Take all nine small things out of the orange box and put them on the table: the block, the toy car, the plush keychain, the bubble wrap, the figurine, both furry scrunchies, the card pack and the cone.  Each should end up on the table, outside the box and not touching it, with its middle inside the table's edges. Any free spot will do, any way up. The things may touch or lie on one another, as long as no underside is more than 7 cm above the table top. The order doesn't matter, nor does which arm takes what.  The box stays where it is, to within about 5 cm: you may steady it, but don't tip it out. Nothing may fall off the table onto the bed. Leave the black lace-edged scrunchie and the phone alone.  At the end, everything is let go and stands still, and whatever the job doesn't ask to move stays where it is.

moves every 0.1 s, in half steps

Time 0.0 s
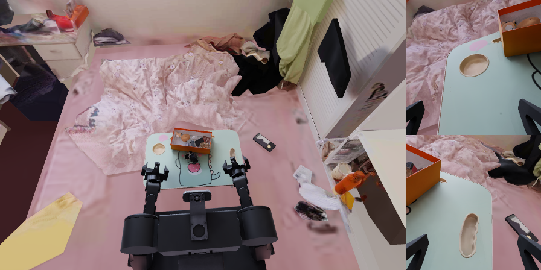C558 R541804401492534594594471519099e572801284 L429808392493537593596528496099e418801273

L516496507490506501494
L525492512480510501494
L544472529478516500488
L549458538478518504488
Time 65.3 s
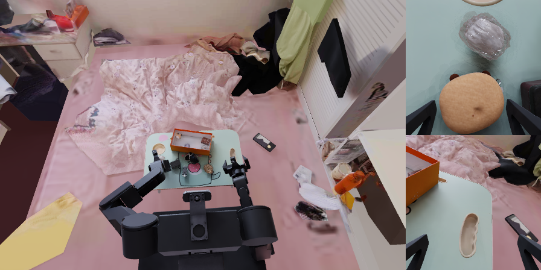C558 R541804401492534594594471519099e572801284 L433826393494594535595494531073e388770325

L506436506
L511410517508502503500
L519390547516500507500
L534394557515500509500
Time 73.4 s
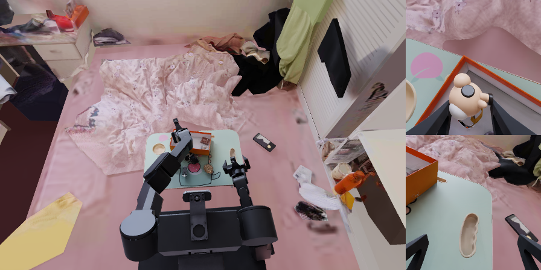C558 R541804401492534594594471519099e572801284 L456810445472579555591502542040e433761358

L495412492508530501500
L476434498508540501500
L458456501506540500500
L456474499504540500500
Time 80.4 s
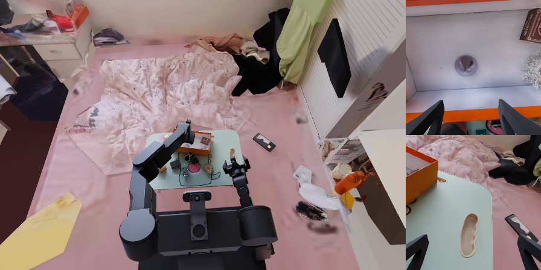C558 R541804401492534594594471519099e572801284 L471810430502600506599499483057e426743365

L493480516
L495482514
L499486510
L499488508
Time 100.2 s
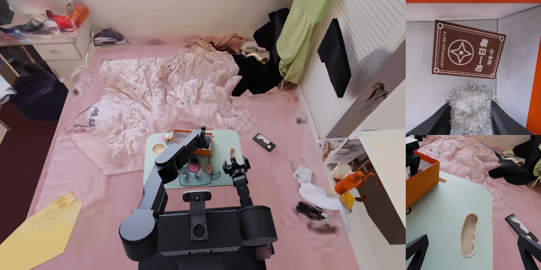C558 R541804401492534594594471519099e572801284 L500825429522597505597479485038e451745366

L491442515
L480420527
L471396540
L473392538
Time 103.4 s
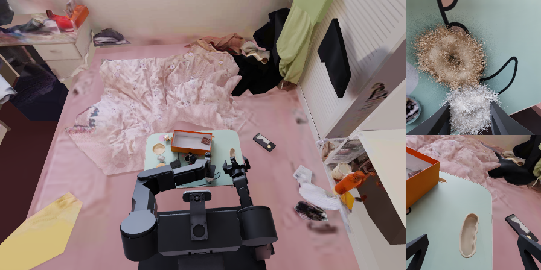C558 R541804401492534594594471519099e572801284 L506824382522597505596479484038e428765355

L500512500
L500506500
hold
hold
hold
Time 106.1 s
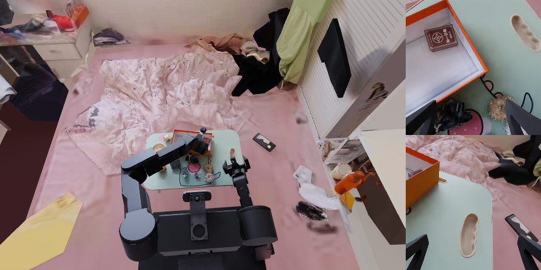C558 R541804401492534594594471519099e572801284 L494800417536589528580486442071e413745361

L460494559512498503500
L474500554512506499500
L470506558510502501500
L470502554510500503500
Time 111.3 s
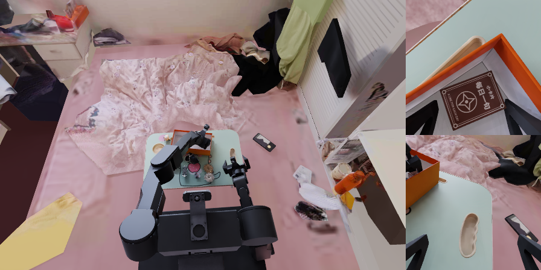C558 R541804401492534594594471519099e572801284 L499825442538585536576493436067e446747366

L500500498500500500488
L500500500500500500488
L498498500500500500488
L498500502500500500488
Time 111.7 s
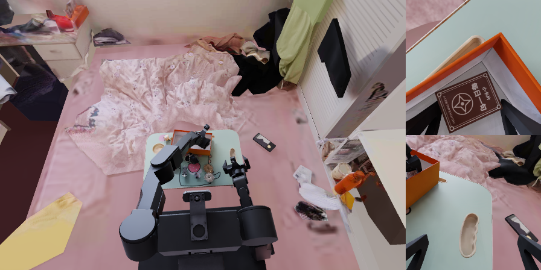C558 R541804401492534594594471519099e572801284 L500825441538585536576493436061e446748366

L500498500500500500494
L496500502500498500494
L494484498500500500494
L494466494500500500504
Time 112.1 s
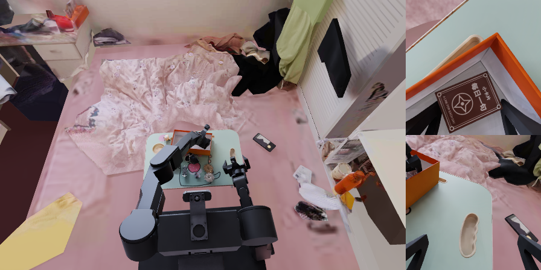C558 R541804401492534594594471519099e572801284 L500824441537586536577494436061e444748365

L487436491
L483414491
L485394487503504492500
L489376489507504492500
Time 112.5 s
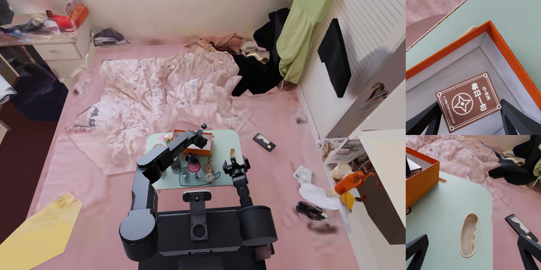C558 R541804401492534594594471519099e572801284 L495817436535587533577493437061e430747365

L479390480508504495500
L473416464506504494500
L467444455e424506472
L465466451e428518467
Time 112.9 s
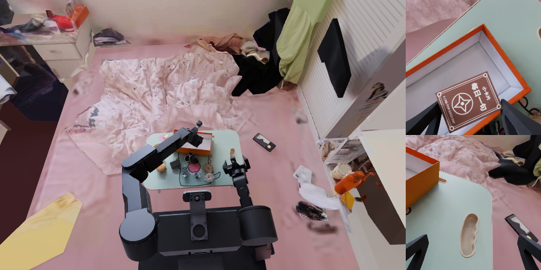C558 R541804401492534594594471519099e572801284 L487800430537586536577494436061e413744361

L466490443
L459510433
L467506454
L469500460
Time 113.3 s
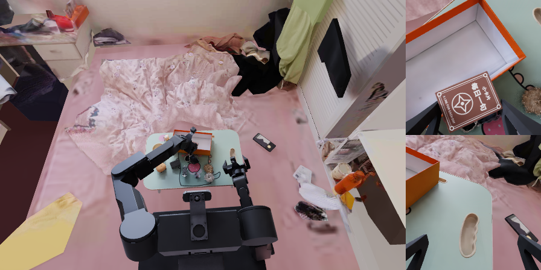C558 R541804401492534594594471519099e572801284 L480802420538585536576493436061e402748354

L465502453
L456510437
L459512455
L467504457
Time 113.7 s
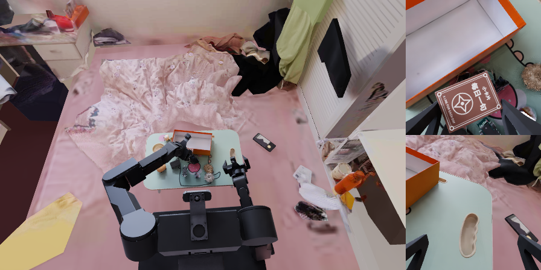C558 R541804401492534594594471519099e572801284 L473804410538586536576493436061e393749347

L465502453
L456510437
L459510457e461512457
L465506457e465512457
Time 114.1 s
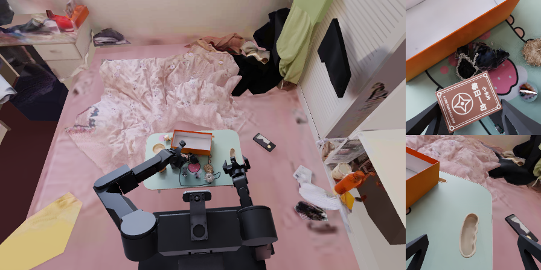C558 R541804401492534594594471519099e572801284 L466807400537586535576493436061e385750339

L467502454
L454504443
L457504461
L467510463
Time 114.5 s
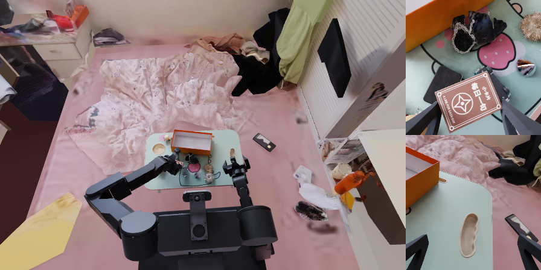C558 R541804401492534594594471519099e572801284 L459810391538585535576493436061e378751331

L469516460
L456530445
L462520465
L481526481
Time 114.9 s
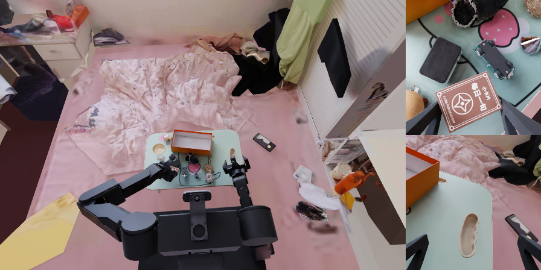C558 R541804401492534594594471519099e572801284 L453814384538585536577493436061e373751324

L495530492
L491544485
L487544489
L486534497
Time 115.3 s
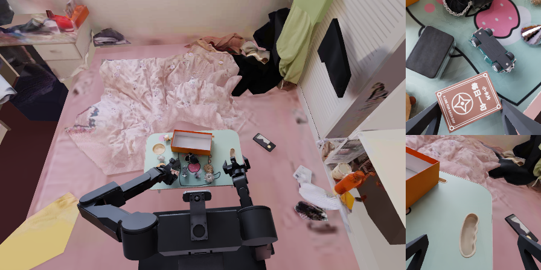C558 R541804401492534594594471519099e572801284 L453820381539585536576493435061e373753323

L490520501
L494518504e504514494
L496516504e504516494
L498518506
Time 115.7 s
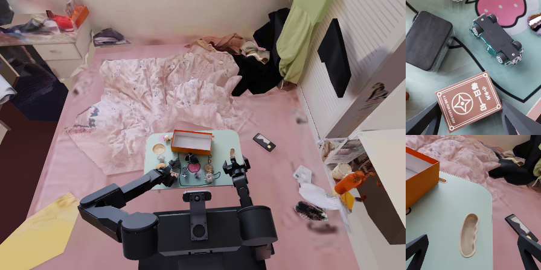C558 R541804401492534594594471519099e572801284 L452823380538585535576493435061e374755321

L499514510
L501512512
L501514508
L502508506
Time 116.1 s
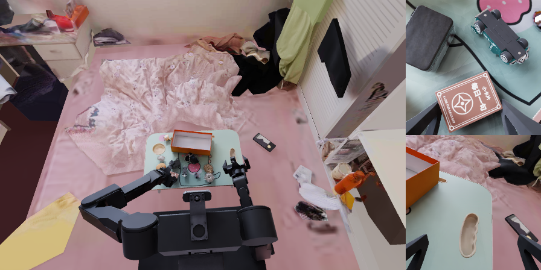C558 R541804401492534594594471519099e572801284 L451826380539585536576493435061e374756321

L502506506
L502506506
L502504506
L500504506
L500504506
L500506506
L498506502
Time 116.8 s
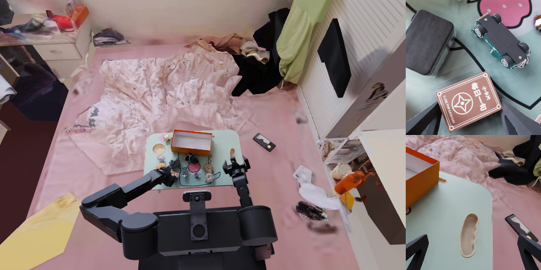C558 R541804401492534594594471519099e572801284 L452826381539585536576493435061e375756322

L498504500
hold
hold
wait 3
L498502500498500502522
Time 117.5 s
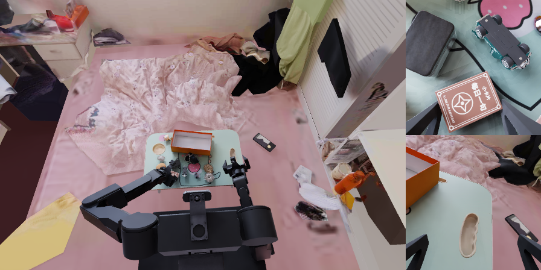C558 R541804401492534594594471519099e572801284 L452826381539585536576493436064e375756322

L498502500498500502522
L502498502500500500516
L504494502
L504494500
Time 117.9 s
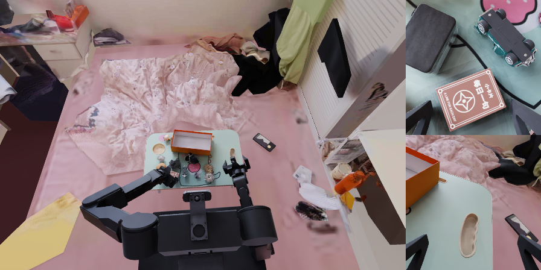C558 R541804401492534594594471519099e572801284 L451827381538585536576493436081e375757322

L504494500
L504494500
L504482502
L502470500
L502448500
L502422506
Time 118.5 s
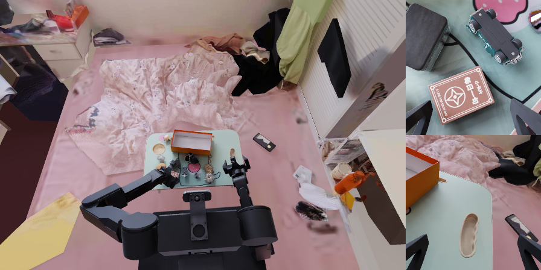C558 R541804401492534594594471519099e572801284 L453824379537587533576491436082e374755322

L494402502506500498500
L491394491508500499500
L496402472506502496500
L499410460506502496500
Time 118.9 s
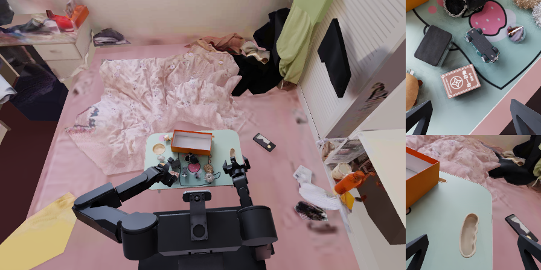C558 R541804401492534594594471519099e572801284 L451808375537586534577492436082e370749319

L498430466e476480470
L498442474e482486475
L499466490
L495488490
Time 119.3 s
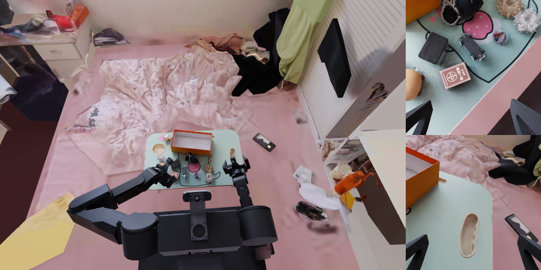C558 R541804401492534594594471519099e572801284 L452800372539585535576492435082e367747316

L492496497
L492496499
L492496499
L492494499
L494496500
L498496500
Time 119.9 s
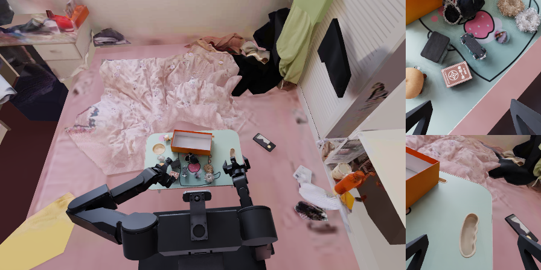C558 R541804401492534594594471519099e572801284 L451799372538585536576493436082e367747316

hold
hold
hold
hold
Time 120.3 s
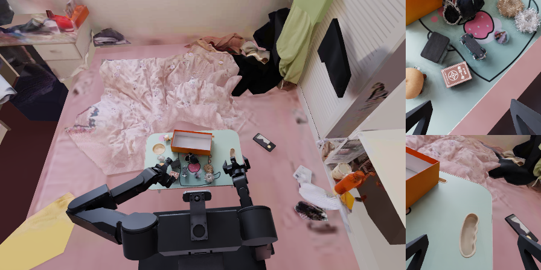C558 R541804401492534594594471519099e572801284 L451799371538585536576493436082e367747315

hold
hold
hold
hold
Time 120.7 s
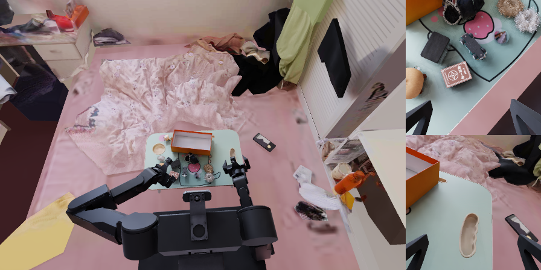C558 R541804401492534594594471519099e572801284 L451799371538585536576493436082e367747315

hold
hold
hold
hold
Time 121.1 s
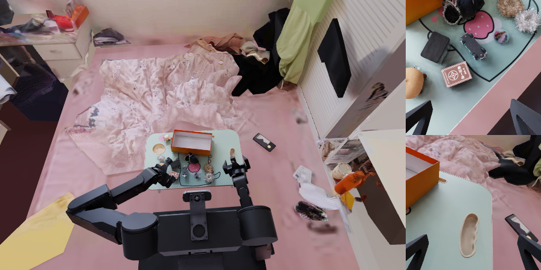C558 R541804401492534594594471519099e572801284 L451799371538585536576493436082e367747315

done
